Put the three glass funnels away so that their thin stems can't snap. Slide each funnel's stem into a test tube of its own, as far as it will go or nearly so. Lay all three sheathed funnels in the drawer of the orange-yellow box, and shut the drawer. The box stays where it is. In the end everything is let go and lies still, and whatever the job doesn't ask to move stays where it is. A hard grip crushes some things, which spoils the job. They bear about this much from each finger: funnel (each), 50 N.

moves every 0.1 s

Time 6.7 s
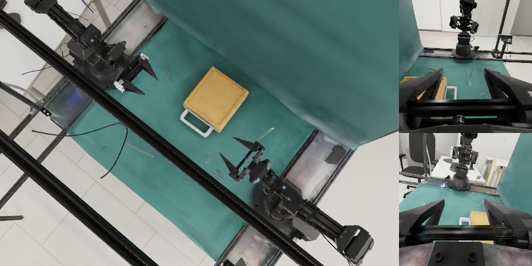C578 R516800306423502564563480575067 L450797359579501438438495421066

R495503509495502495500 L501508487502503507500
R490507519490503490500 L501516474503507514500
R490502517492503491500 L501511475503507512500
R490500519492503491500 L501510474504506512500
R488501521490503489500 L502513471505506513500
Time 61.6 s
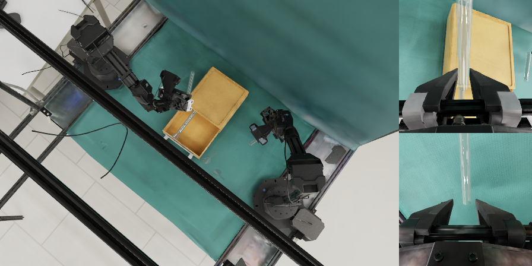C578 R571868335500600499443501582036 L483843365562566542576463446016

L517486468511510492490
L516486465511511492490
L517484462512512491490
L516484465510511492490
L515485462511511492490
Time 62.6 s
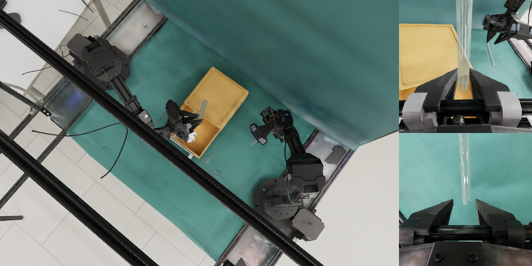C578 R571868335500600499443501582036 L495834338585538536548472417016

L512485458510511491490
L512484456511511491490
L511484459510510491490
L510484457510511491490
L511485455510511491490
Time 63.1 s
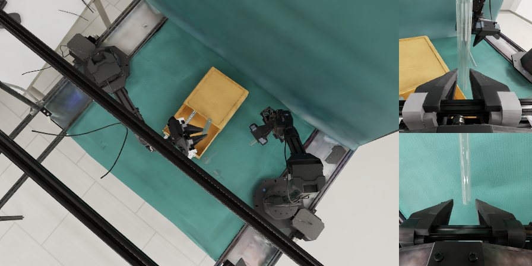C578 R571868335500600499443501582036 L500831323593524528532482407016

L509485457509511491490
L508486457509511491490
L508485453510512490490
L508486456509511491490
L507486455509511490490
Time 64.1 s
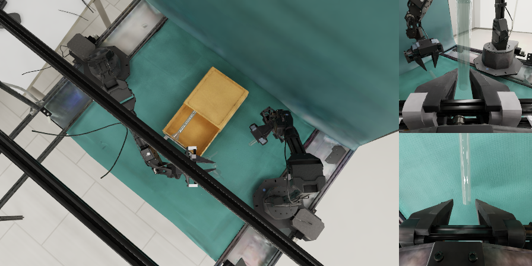C578 R571868335500600499443501582036 L509829290600499501501509400016

L503489463508510490490
L502489468507510491490
L502490472506509492490
L501488480504506494490
L501489484503506494490
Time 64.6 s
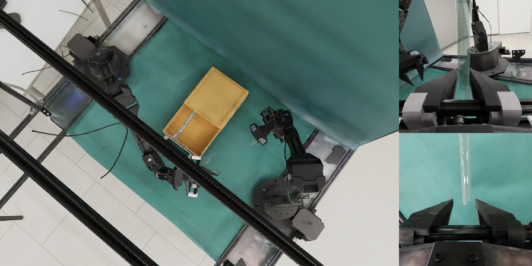C578 R571868335500600499443501582036 L511831280599491488490521403016

L502490487503506493490
L503490490502504494490
L505490494500502496490
L507489496499501496490
L507489496498501497490
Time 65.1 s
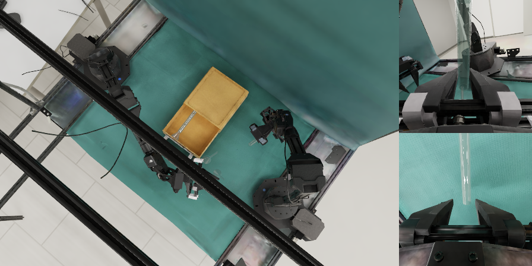C578 R571868335500600499443501582036 L512833277598489482486527405016

L507490497498501497490
L506488497498501497490
L504487497498501497490
L502485497497500497490
L501484498497500497490
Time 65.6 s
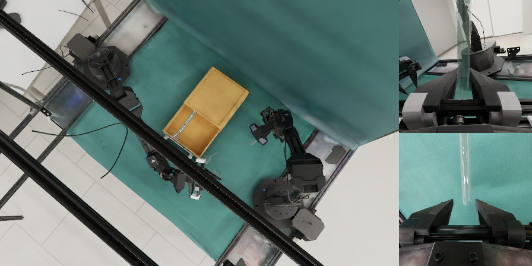C578 R571868335500600499443501582036 L514834277598489481485528405016

L500484497497500497490
L500484497497500497490
L500485498497500497490
L500487498498500498490
L500491499
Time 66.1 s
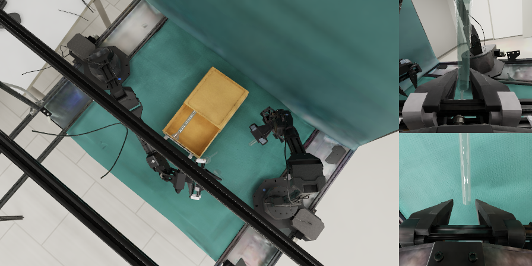C578 R571868335500600499443501582036 L514832276597487481485526405016

L499493499
L499495499
L500496500
L500495500
L500496500
L499496499
L500496500
L500497500
L499497499
L500498500
L500498500
L500498500
L500498500
L500498500
L500498500
L500498500
hold
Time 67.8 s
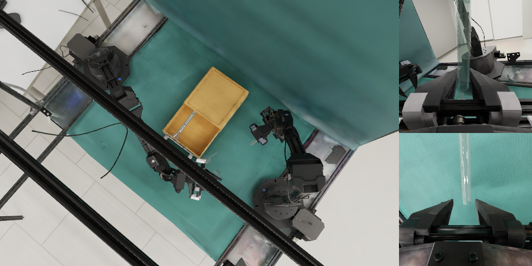C578 R571868335500600499443501582036 L514831276597486481485526404016

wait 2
L498500502499500500490
L495501504
L495501505
L495505504500500500490
L498507503
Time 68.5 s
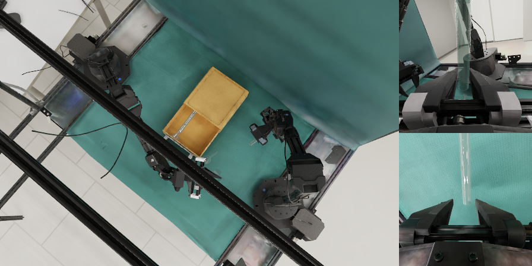C578 R571868335500600499443501582036 L513829278597485482486524404016

L499509503
L501511502
L502513501
L501513501
L503515501
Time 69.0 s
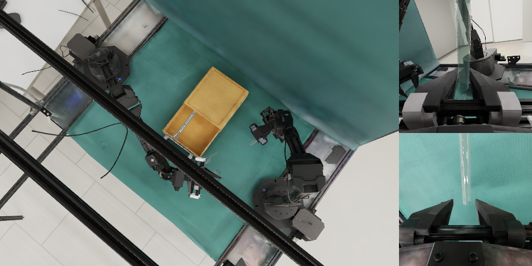C578 R571868335500600499443501582036 L513829278597484482486523404016

L504517500502500501490
L504518501
L504520501503500501490
L504521502503500501490
L503521502503500502490
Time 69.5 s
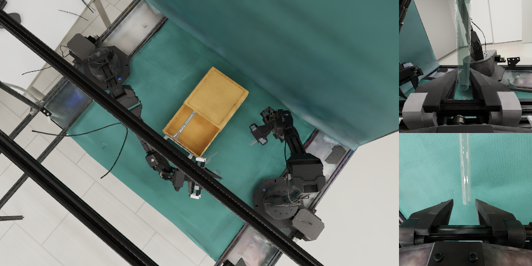C578 R571868335500600499443501582036 L514828277597484481486523404016

L502521501503500502490
L502520501503500502490
L502517502
L501510502
L501506501
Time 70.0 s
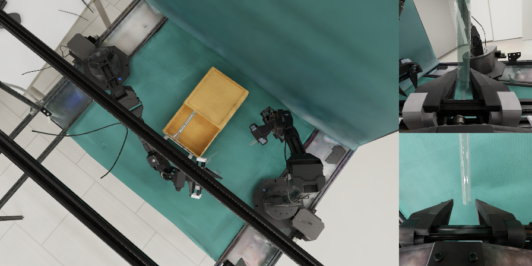C578 R571868335500600499443501582036 L514832278597485481485525404016

L500505500
L500504501
hold
hold
hold
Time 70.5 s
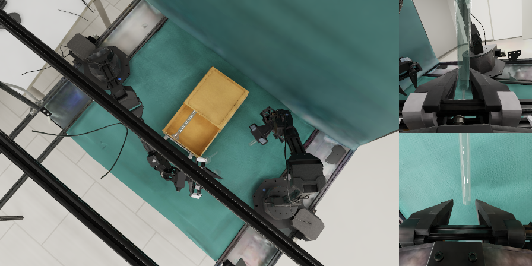C578 R571868335500600499443501582036 L514833278597486481485525404016

L497496500
L493491500499499500490
L493489500
L493486499498500499490
L495484498
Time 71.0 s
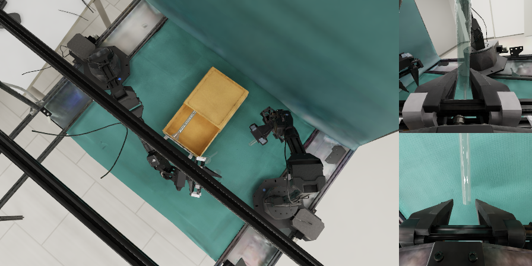C578 R571868335500600499443501582036 L514836279598488482486527405016

L496483498497500498490
L498484497498500498490
L499487497
L499486496498501498490
L499489495498501498490
L500491495
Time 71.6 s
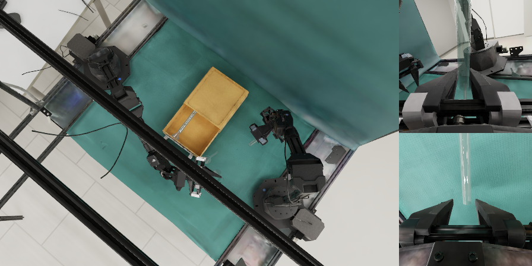C578 R571868335500600499443501582036 L514836279597487482486527405016

L500492495
L500493496
L500496497
L500496497
L500496497
L500495497
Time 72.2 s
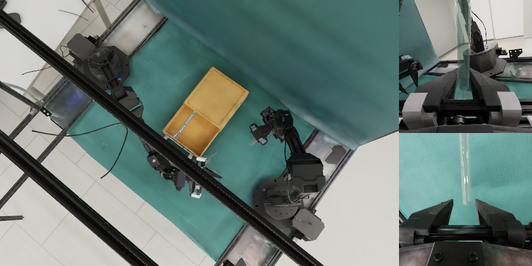C578 R571868335500600499443501582036 L514835278597486482486526404016

L500496498
L499498498
hold
L499499499
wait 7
L496496499
L493492499
L493490500
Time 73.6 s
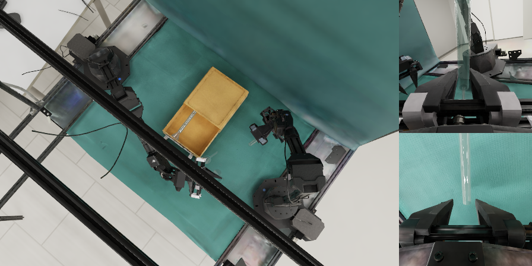C578 R571868335500600499443501582036 L514835278597486482486525404016

L494488501
L497486502
L501485504
L503489503
L503491502
L502491501
L504494501
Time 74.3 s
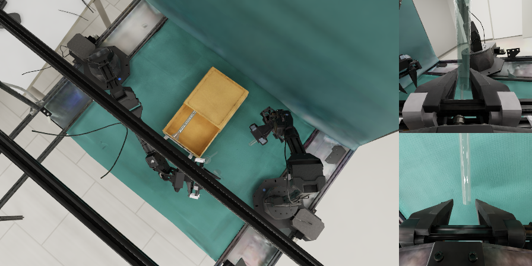C578 R571868335500600499443501582036 L513835277597486481485526405016

L505497501
L505498501
L504500503
L504500503
L504499503
L504499503
L504499503
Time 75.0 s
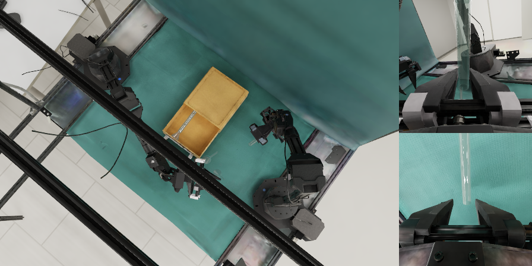C578 R571868335500600499443501582036 L513834277597485481485525404016

L504500504
L502500502
hold
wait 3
L501500500
L503501500501501500490
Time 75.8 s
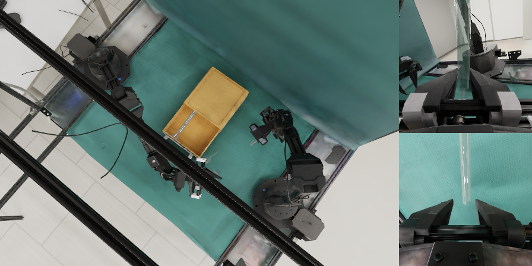C578 R571868335500600499443501582036 L514834278597485482486525404016

L503502500
L505504501
L505505502
L504505500
L504504501
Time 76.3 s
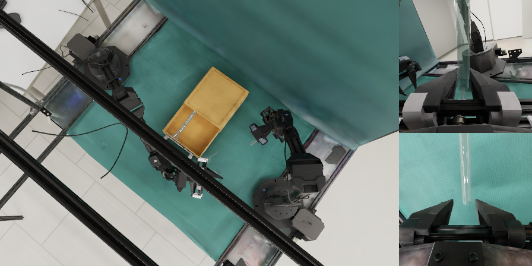C578 R571868335500600499443501582036 L516835278597486481485526405016

L504504500
L505503501
L505503501
L504504501
L504504501
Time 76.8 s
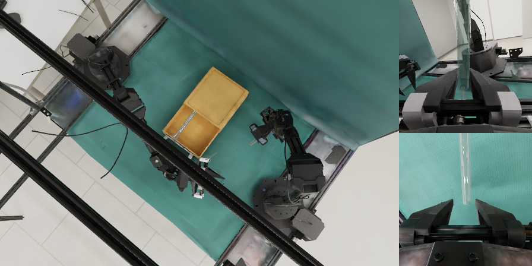C578 R571868335500600499443501582036 L517837278597486481485526405016

L505504501
L504503501
L503502501
L502501501
hold
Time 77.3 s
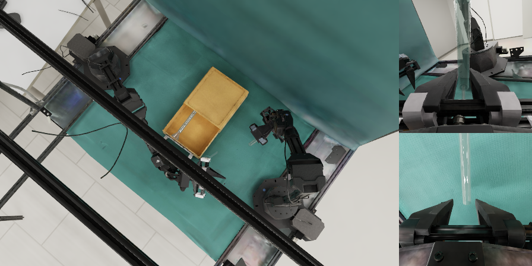C578 R571868335500600499443501582036 L518838278597486481485526405016

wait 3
L500503500499500502490
L499505500499499504490
L499508501501498508490
L499508500502498510490
L499507500502497514490
